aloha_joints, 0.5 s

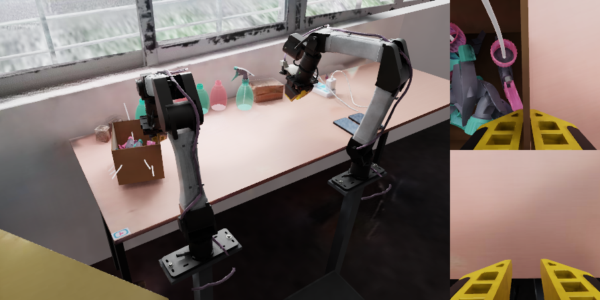R joints 15 80 78 -70 5 13, 290 -249 200, 33 0 -94, 0 -100 0, 25. L joints -8 107 88 -53 3 9, 417 240 119, 31 -10 -95, -31 -95 0, 3. Camera -559 590 739, 71 -45 -55, -54 -84 0
[-0.148, 1.866, 1.543, -0.927, 0.056, 0.156, 0.03, 0.254, 1.398, 1.369, -1.217, 0.087, 0.235, 0.26]

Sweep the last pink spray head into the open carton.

[-0.139, 1.874, 1.476, -0.847, 0.062, 0.153, 0.00, 0.254, 1.398, 1.369, -1.217, 0.087, 0.235, 0.25]
